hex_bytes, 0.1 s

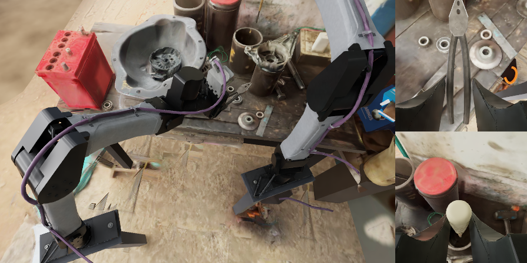R 206 321 692, -16 32 93, 99 0 17, 22. L 80 566 405, 76 38 52, 56 1 -83, 34. Camera 702, 0 89 46, 100 0 0

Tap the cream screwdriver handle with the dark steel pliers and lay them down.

7727F088B7EE7C8808FFF75880E7DF7D37BD80AFFF
